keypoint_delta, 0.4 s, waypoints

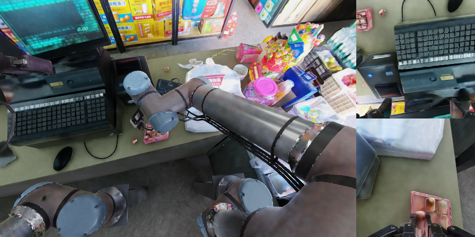R -61 656 269, 14 99 2, 17 -1 -98, 17. L -368 328 270, -5 86 51, -100 -1 -9, 87. Camera 766, 4 92 40, 100 -5 0

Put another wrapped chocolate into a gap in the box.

R498499500502501485496501517
